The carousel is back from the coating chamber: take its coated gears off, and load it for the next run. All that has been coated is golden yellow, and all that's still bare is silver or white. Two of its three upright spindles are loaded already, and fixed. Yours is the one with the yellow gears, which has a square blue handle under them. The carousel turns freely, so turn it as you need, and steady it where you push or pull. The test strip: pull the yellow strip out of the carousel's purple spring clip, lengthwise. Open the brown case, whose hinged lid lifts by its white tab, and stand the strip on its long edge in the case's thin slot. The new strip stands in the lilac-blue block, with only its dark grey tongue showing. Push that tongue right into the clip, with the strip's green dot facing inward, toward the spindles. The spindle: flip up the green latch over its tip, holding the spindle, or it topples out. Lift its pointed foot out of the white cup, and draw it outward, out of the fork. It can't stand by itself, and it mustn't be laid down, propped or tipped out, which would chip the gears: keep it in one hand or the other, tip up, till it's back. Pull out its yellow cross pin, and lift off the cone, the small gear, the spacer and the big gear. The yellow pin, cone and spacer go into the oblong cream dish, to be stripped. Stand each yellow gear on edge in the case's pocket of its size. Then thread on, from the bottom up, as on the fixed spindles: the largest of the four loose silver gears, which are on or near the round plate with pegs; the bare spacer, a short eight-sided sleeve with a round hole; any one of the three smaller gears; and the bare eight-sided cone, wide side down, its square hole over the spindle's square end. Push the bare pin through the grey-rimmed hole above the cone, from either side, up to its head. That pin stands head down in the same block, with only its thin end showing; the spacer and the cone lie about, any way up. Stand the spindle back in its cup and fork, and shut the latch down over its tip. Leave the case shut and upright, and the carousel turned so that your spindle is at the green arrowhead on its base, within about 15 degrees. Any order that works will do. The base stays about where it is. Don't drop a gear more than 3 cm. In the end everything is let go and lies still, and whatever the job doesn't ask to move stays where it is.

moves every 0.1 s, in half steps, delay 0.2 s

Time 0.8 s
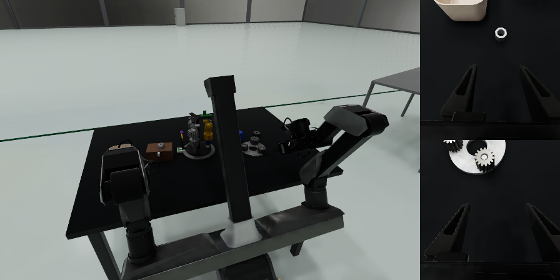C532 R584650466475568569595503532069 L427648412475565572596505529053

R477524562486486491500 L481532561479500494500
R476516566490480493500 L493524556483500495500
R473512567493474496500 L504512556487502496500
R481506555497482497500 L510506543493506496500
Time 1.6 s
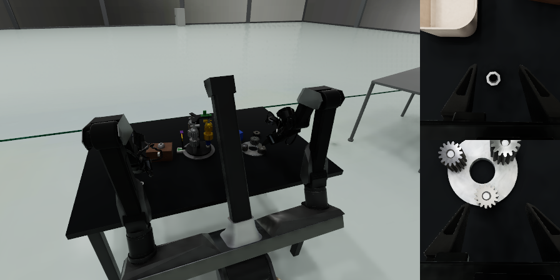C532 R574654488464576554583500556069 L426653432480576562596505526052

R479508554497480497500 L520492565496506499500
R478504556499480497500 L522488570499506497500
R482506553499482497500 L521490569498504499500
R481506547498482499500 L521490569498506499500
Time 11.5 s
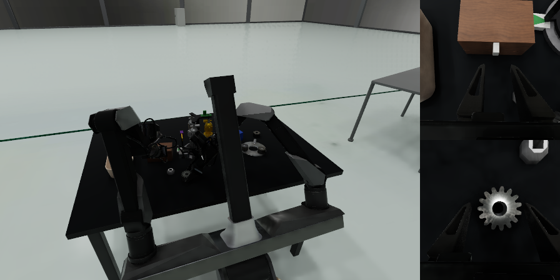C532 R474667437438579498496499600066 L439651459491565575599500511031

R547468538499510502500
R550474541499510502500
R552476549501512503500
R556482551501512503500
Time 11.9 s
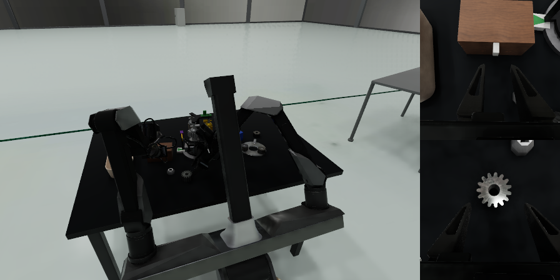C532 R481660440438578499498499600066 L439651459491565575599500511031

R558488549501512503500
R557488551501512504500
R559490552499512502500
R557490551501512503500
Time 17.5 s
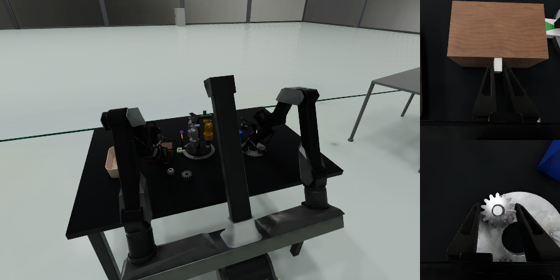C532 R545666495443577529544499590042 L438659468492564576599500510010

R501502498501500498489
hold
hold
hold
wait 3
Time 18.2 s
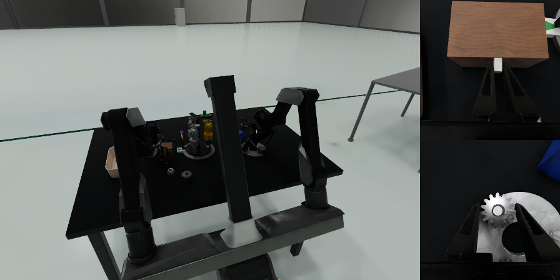C532 R545666495443577530545498590042 L438659468492565576600500510010

R497478503 L498476512496498499500
R496456507 L499450525492498498500
R496434507 L498434539494498498500
R495414511506502506490 L495428551498498499500
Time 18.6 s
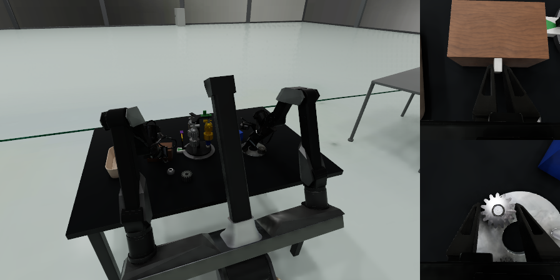C532 R545665494445579528544499590042 L438658468493568573600501509010

R473426494508502507490 L494442555498498499500
R452446473507500504490 L494456555496498499500
R452464464503496505490 L497472543
R452482464 L498482539497500497500
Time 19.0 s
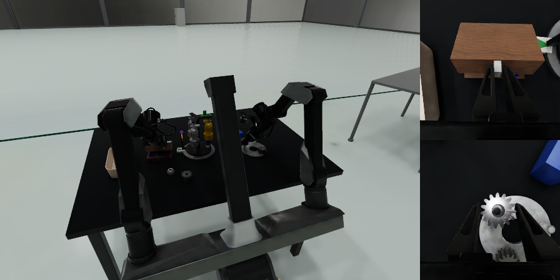C532 R543655493446579529546499589042 L437647476492573568599501510010

R447496461 L500488540494500498500
R438502451 L498488546494500498500
R459502469 L501496530
R459502469499500502490 L499500531496500499500
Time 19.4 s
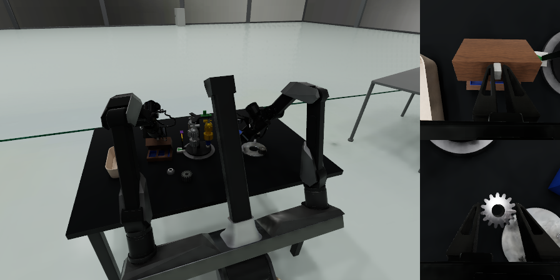C532 R533653485445578530546498589042 L436643484493575566599501510010

R450502466 L499504537
R436504451 L498504547494498498500
R461504471 L499508529
R459504471 L501512530496500499500
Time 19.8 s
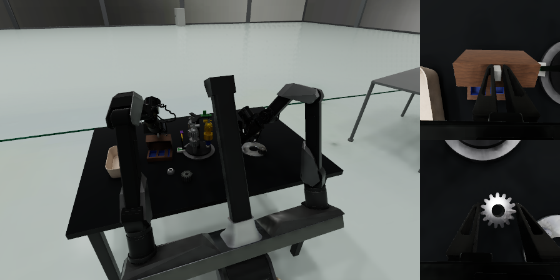C532 R524654477446578531547498588042 L435642490493577564599501510010

R446500465501502504490 L500516534494500498500
R431500453500498506490 L498520541492500498500
R456500474 L500518527494500498500
R456502472 L499524529494500498500
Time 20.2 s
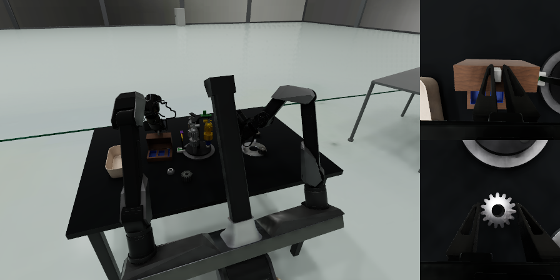C532 R516656470446578530547498588042 L435642497493579561599501510010

R446500465 L500528535492500500500
R431500452500500506490 L499536544490500499500
R454504471 L502530528492500498500
R457506470 L503522511496500499514
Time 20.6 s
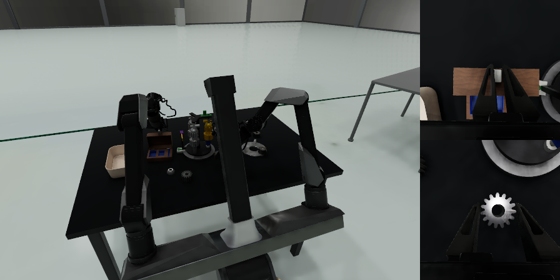C532 R508657463445578531547498588042 L434645503493581558599501510010

R446502465 L504512501498500499514
R431502452 L503506499498500499509
R455502469 L503506497
R457510470 L503504499
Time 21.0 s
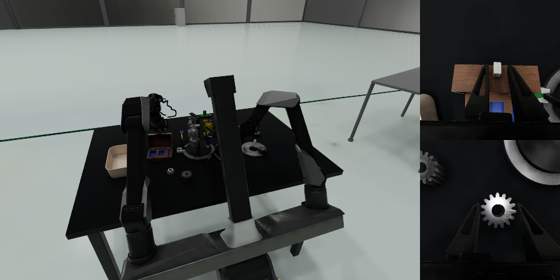C532 R499658456445578531547498588042 L434647506493582557599501510023

R448512465 L504504499
R445510460499502504490 L505506497
R470530476500500500490 L505506497
R490546491 L505504497
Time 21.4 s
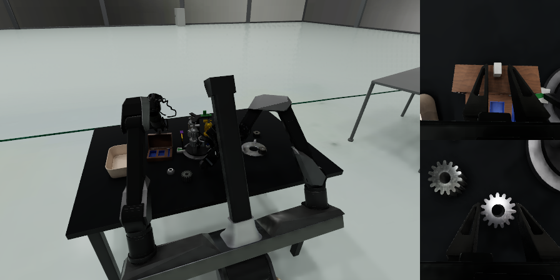C532 R491660449445577531547498588042 L433647506493582557599501510024

R501540498 L507492490
R505532497 L508480480
R499514497499498502516 L508470473
R498504499499498502516 L508462473
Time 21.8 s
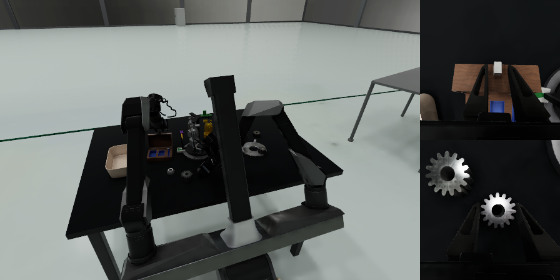C532 R489668447446578532548497588042 L433647505493582557599501510024

R498502499498500499511 L507474483
L507490492
L506500494
L508504496
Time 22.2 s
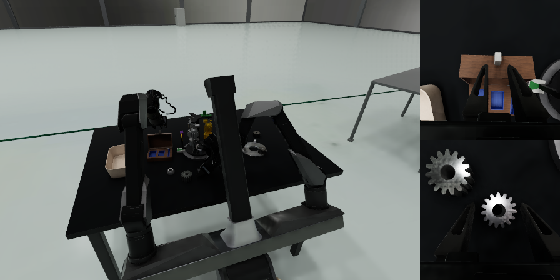C532 R489668446445577531547498588057 L433641502493581558599501511024

R508472496 L507504498
R519446491 L507504498
R514446494 L507504498
R520452525500510506500 L507504498
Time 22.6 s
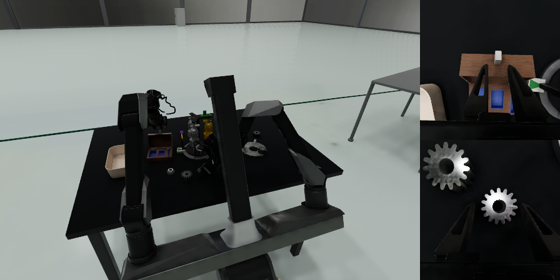C532 R491667445447579531547497588057 L433641502493582557599501511024

R531460549499518502500 L505502497
R535462557500518500500 L505502497
R532464564497520501492 L504502499
R533470571497522501492 L505504497
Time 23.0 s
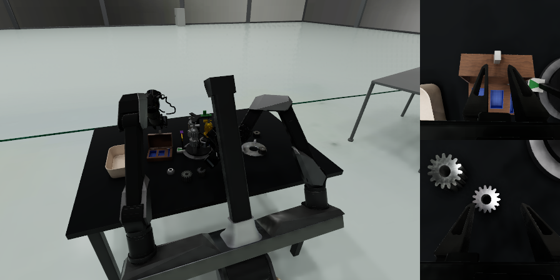C532 R495660449448579534552498585057 L434641502493582557599501511024

R530474572497522501495 L504502499
R531476568497522501493 L504502499
R531478570497522501493 L504502499
R531478570497522501500 L504502499
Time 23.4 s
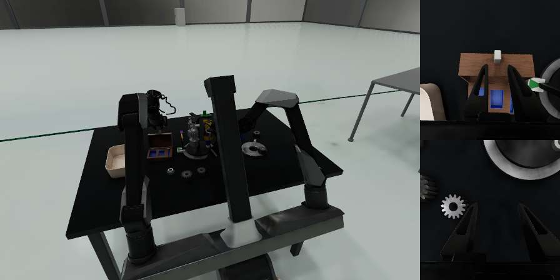C532 R502656462455580539564499577048 L434641501493582557599501511024

R531476570497522501493 L504502499
R533476569497522501494 L503502499
R533478571497522501500
R533478571498522499493
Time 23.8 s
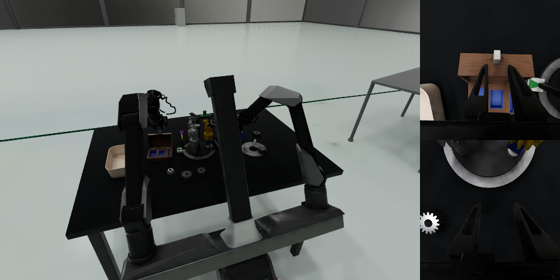C532 R509653475462581544575500566038 L434641501493582557599501511024

R533480571498522499493
R529480568497520501500
R531482568498522499500
R531482568498522499500
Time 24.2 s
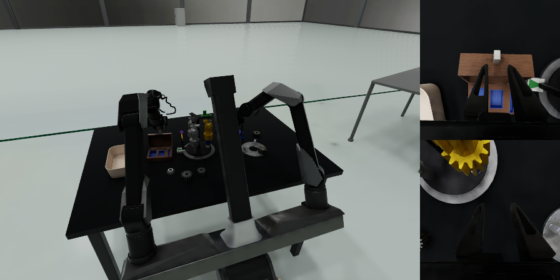C532 R515650489470583547584500554031 L434641501493582557599501511024

R530484566498520499500
R530488566499520497500
R532488566497522497500
R530488566496522499500
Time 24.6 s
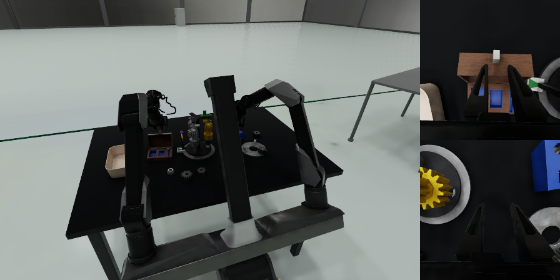C532 R522646502478584550591500540030 L434641501493582557599501511024

R529496568498520499500
R529502563498520499500
R525508556497518497500
R517506541496512499500
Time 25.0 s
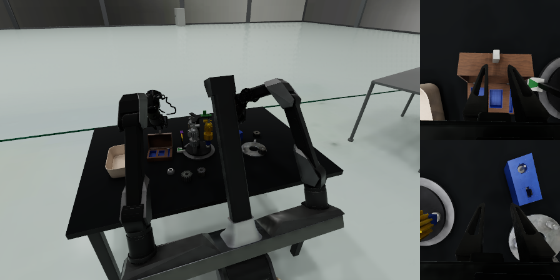C532 R529644515486585551597500526030 L434641501494582557599501511024

R511514531498508499500
R509520524498508499500
R509520519498506499500
R507516517498504499500
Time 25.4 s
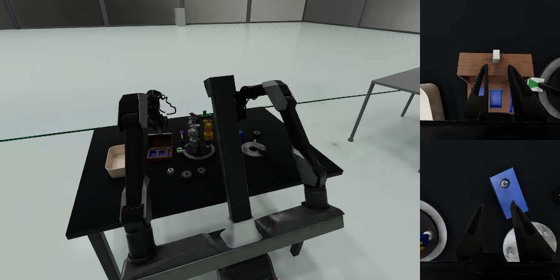C532 R533645523492585551598499517030 L434641501494582557599501511024

R506512514
R504510514500504500500
R505512512
R507512513498504499500
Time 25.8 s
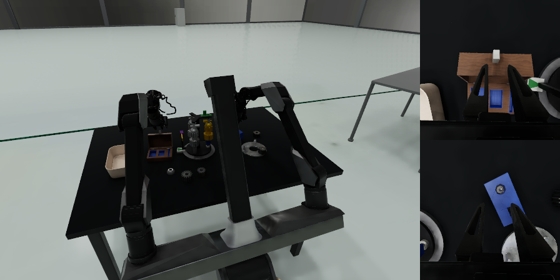C532 R534648526493586551599499514030 L434641501494582557599501511024

R505510510
R502506507
R499504502
hold
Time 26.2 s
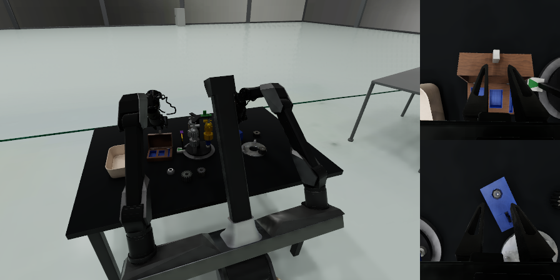C532 R535649528495586551599499512030 L434641501494582557599501511024

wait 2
R499512510
R499524518
R500536521
R500540521
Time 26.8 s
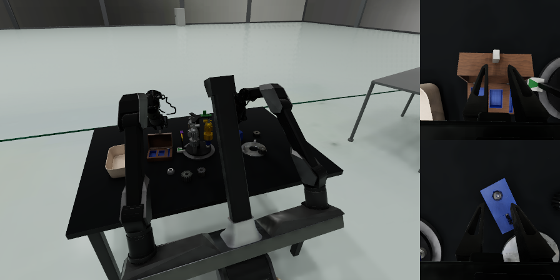C532 R535651529495586550599499512030 L434641501494582557599501511024

R500526513501500498469
R500512506500500500469
R497502501500500500484
hold
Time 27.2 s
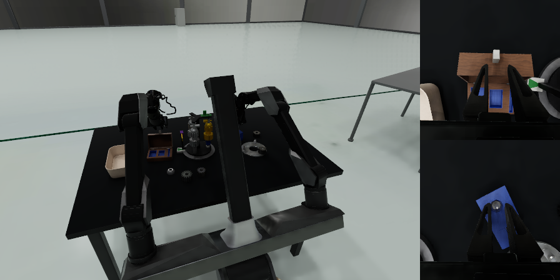C532 R535656532495587550599499512010 L434641501494582557599501511024

hold
hold
hold
hold
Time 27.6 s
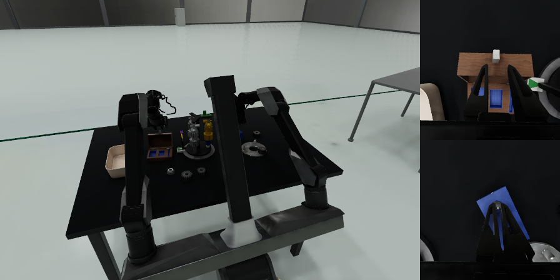C532 R535656532495587550599499512004 L434641501494582557599501511024

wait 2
R500486500
R499474497
R498452499
R498438499
R493430483497510510496
R484432464492518520496
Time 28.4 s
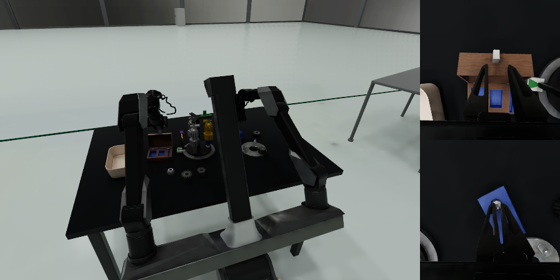C532 R535651532496587549599498512004 L434641501494582557599501511024

R478458449485518521496
R479480445481520519496
R478504441476520516496
R478518441475518513496
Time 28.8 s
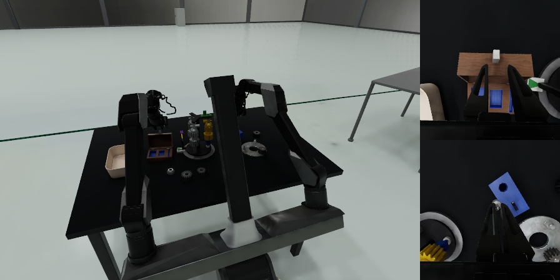C532 R532641523491590542599512495004 L434641501494582557599501511024

R480520442473518513496
R481524440470516510496
R481522440470516510496
R478524441470516510496
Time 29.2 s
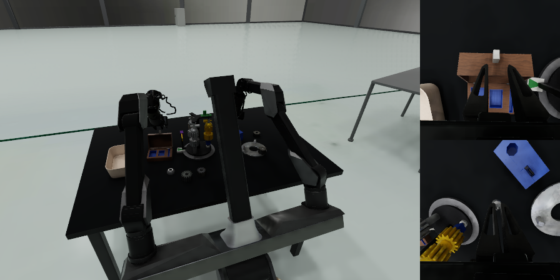C532 R529643513488595529596519479004 L434641501494582557599501511024

R482524442470516508496
R483526440469516505496
R483522440469516507496
R480520442472518510496
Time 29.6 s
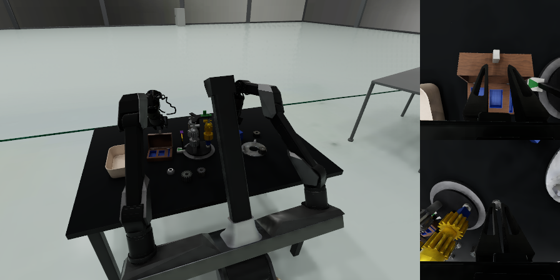C532 R524647502483598511590520462004 L434641501494582557599501511024

R482518442472520510496
R485512441471518512496
R484512443473518513496
R484514443474518511496
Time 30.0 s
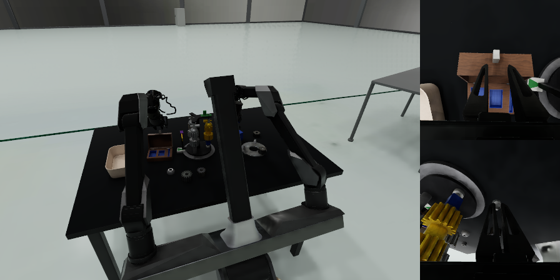C532 R520653489475596490581515444004 L434641501494582557599501511024

R485512441474518511496
R485514441473518513496
R487514440471518512496
R487514441472520510496
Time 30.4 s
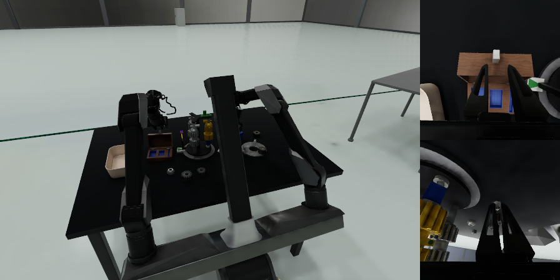C532 R516656479467592478573510432004 L434641501494582557599501511024

R487520446476518509496
R488526450478514510496
R497536470486508506496
R504544487
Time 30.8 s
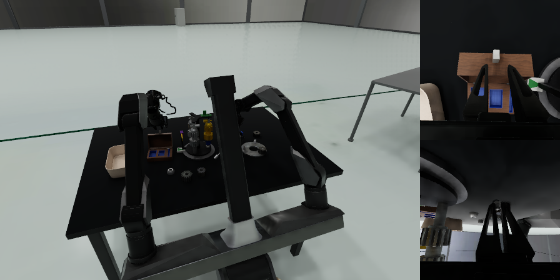C532 R512660468456584467561502421004 L434641501494582557599501511024

R504530495498500499514
R504516495497498497512
R501504496498498499508
hold
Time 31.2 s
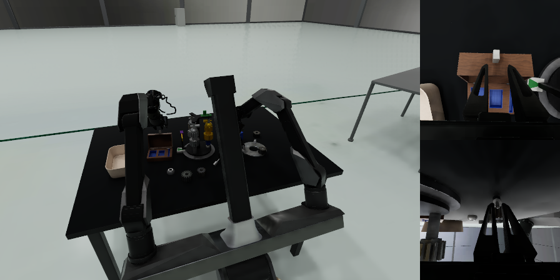C532 R512666466454582465560500420011 L434641501494582557599501511024

hold
hold
hold
hold
R506468506503500499500
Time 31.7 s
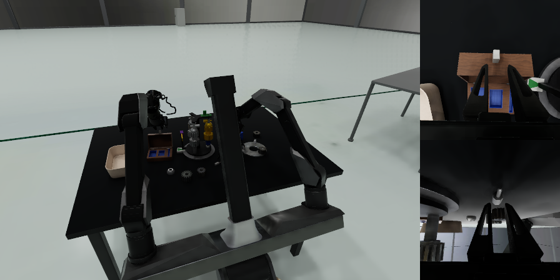C532 R512666466454582465560499420015 L434641501494582557599501511024

R513438512504498499500
R507440519520494498500
R499456518531490495500
R492476506531486493500
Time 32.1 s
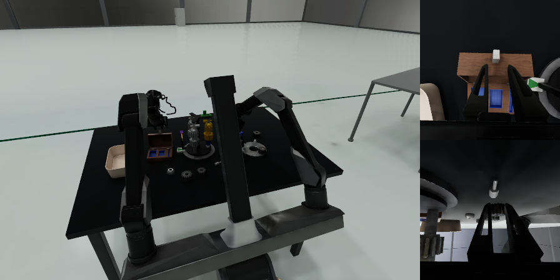C532 R514661467457583466561499421015 L434641501494582557599501511024

R490488505531486493500
R491494503530486490506
R493496502530486490506
R491498501530486490507
